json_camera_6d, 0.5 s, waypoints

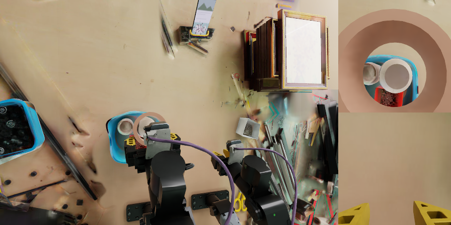R 204 161 632, -24 -40 88, 97 -10 22, 38. L -51 71 443, -25 -57 79, 97 -9 25, 87. Camera 723, 23 0 -97
{"right": {"position": [0.204, 0.161, 0.632], "rotation": [0.004, -0.910, -0.415, 0.971, -0.097, 0.220], "gripper": 0.038}, "left": {"position": [-0.051, 0.071, 0.443], "rotation": [0.071, -0.820, -0.568, 0.965, -0.088, 0.247], "gripper": 0.087}}

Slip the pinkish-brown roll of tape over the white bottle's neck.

{"right": {"position": [0.204, 0.161, 0.632], "rotation": [0.004, -0.910, -0.415, 0.971, -0.097, 0.220], "gripper": 0.037}, "left": {"position": [-0.049, 0.076, 0.441], "rotation": [0.097, -0.768, -0.633, 0.969, -0.072, 0.236], "gripper": 0.047}}
